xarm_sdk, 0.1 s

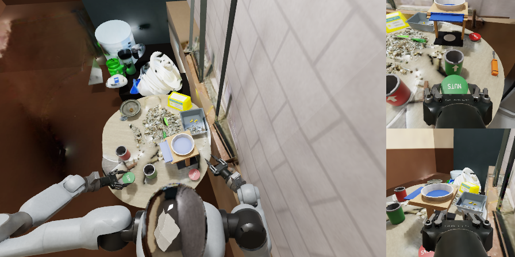R 347 -131 209, 75 55 -37, 59 -81 0, 37. L 266 326 110, 30 -64 -71, -90 -44 1, 70. Camera -13 -34 1281, 45 -1 -89, -2 -100 1
right.set_servo_cartesian([346.5, -131.3, 209.5, -179.5, -68.1, 35.5])
right.set_gripper_position(307)
left.set_servo_cartesian([266.0, 325.6, 109.5, 179.0, -44.7, -63.4])
left.set_gripper_position(586)

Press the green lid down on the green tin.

right.set_servo_cartesian([346.5, -131.3, 209.2, -179.6, -68.1, 35.6])
right.set_gripper_position(304)
left.set_servo_cartesian([273.4, 306.4, 142.1, 179.8, -45.7, -64.5])
left.set_gripper_position(248)
